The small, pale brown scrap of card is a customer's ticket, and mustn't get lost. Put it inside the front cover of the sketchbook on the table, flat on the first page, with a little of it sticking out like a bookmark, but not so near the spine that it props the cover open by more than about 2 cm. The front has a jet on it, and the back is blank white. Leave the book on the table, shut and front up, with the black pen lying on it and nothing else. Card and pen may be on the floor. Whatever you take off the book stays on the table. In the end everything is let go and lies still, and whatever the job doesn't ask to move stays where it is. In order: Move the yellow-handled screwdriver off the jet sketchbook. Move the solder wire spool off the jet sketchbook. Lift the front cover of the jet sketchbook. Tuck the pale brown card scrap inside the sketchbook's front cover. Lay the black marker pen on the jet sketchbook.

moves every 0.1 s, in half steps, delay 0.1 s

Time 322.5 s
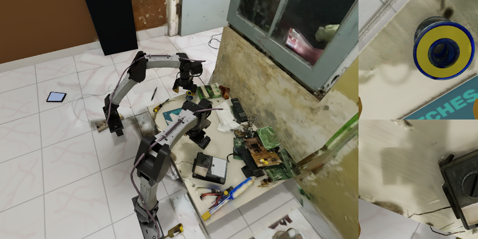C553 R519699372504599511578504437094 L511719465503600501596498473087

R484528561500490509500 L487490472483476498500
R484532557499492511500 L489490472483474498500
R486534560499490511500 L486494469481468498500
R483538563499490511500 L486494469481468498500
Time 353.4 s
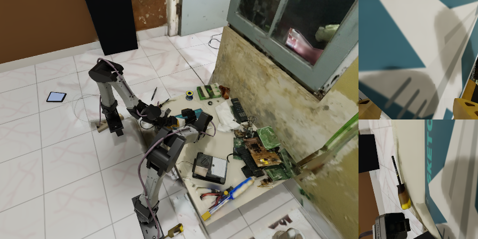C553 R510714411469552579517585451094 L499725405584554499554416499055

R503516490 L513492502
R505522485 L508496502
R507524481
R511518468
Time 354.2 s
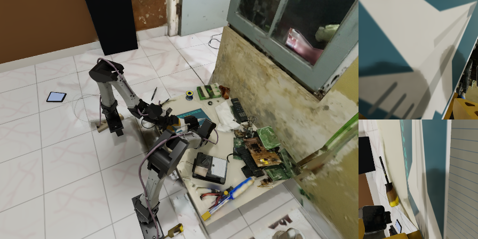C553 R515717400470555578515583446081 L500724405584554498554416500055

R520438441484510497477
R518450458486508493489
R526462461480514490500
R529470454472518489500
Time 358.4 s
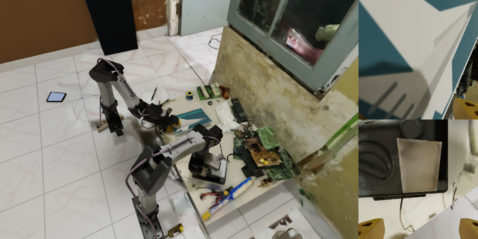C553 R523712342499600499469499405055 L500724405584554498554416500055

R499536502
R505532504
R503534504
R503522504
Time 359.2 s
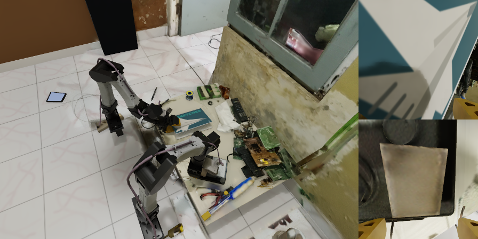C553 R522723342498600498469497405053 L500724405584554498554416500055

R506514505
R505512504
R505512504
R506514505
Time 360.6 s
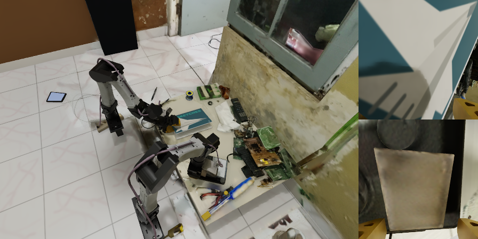C553 R522725342499600499469498405053 L500724405584554498554416499055

R503506504
R504506502
R502506501
R502506501
R502506501
R502506501
R500506500
R500506500
R500506500
R504502502
R507498503
R507500503500500500495
R509504504500500500495
R508504502499500502493
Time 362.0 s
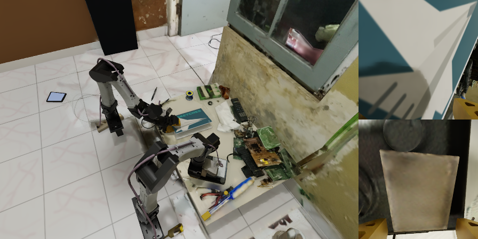C553 R523725343499600500469500405049 L500724405584554498554416499055

R507504499497500501493
R505504498497500501493
R504504495497500501493
R505504494496500500493
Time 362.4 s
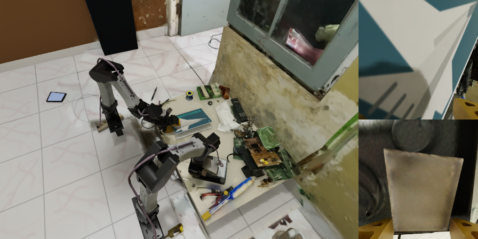C553 R523726343499600501469501405040 L500724405584554498554416499055

R505504494496500500493
R505504494496500500495
R505504494496500500495
R505484494496500500506
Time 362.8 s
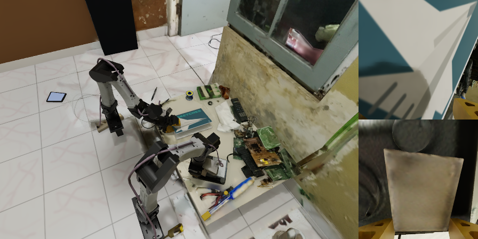C553 R523726343499600501469501405040 L500724405584554498554416499055

R505464494
R508444497
R514426509504500495500
R520436519509498491500
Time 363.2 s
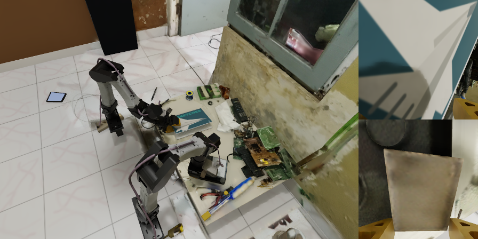C553 R522723341495600496468494405040 L500724405584554498554416499055

R518452518510498489500
R515460514509498491500
R514462513509498491500
R513462515509498491500
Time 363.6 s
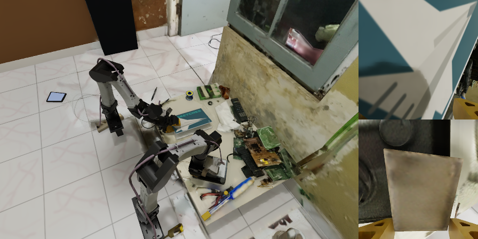C553 R522721341495600495468494405040 L500724405584554498554416499055

R513462515509500491500
R512466512509500491500
R507476508507500495500
R502486505
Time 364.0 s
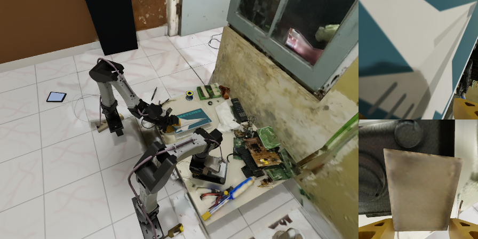C553 R524717343499600499468499405040 L500724405584554498554416499055

R499496502
hold
hold
R501494516502482501500
R506488529503466499500
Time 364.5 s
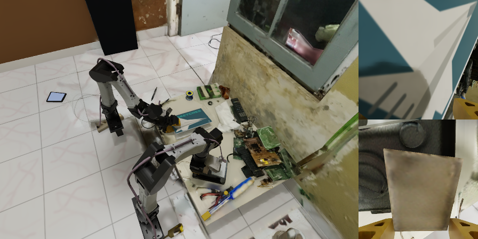C553 R524716343499600499469499405040 L500724405584554498554416499055

R509486540503454499500
R505494545499446502500
R501508545498442504500
R499516544496440505500
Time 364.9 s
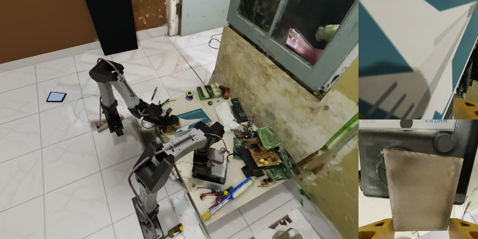C553 R528710349503600503490503401040 L500724405584554498554416499055

R498520541496440505500
R500522542496438505500
R498524541497438505500
R498524541497438505500
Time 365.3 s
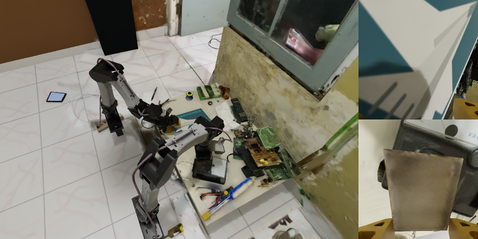C553 R529710355504600503518503402040 L500724405584554498554416499055

R498524541497438505500
R497524543497438505500
R495526542497438505500
R494526544497438505500
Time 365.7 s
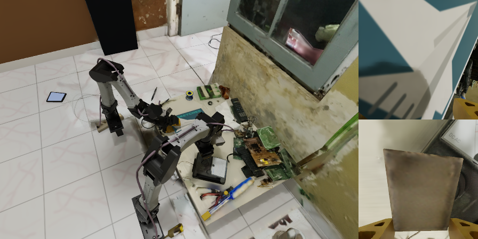C553 R531710360504600504542502409040 L500724405584554498554416499055

R494526544497438505500
R494528544497438505500
R494528544497438505500
R494528544497438505500
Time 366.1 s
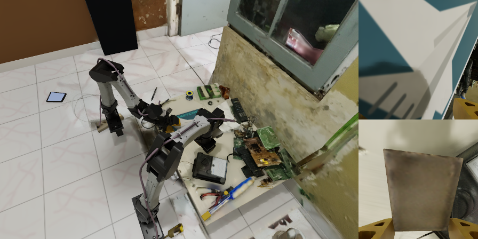C553 R532710366504600506568501426040 L500724405584554498554416499055

R493528546497438505500
R492530545497438505500
R492530545497438507500
R492532545497438507500
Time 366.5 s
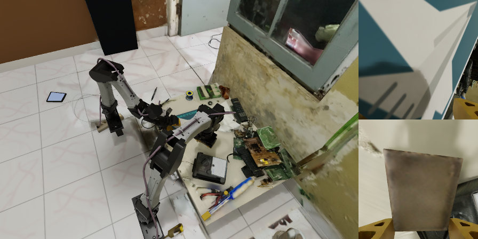C553 R534710372504600506586500448040 L500724405584554498554416499055

R493532546499438506500
R492534545499438506500
R488538543498438508500
R487544540497438507500
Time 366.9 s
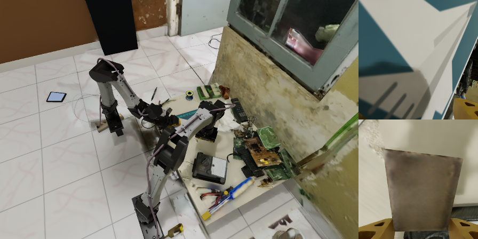C553 R535710377503600508595499470040 L500724405584554498554416499055

R483556536497436507500
R480562532497436507500
R478566527498440508500
R480564528499446506500
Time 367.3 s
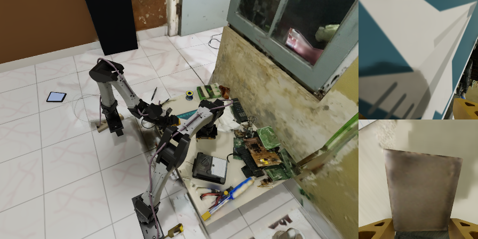C553 R535715381501600507600499502040 L500724405584554498554416499055

R478562523498454508500
R476558513496466509500
R475560510495472511500
R475562510495474511500
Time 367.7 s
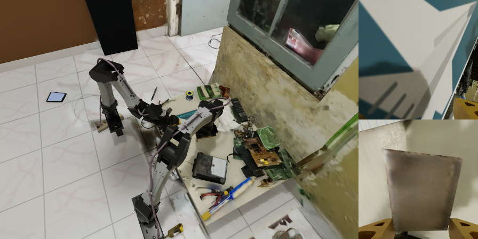C553 R535716384502600509598497517040 L500724405584554498554416499055

R473568509495474511500
R471570508494472513500
R469572505491472514500
R470568503491478514500
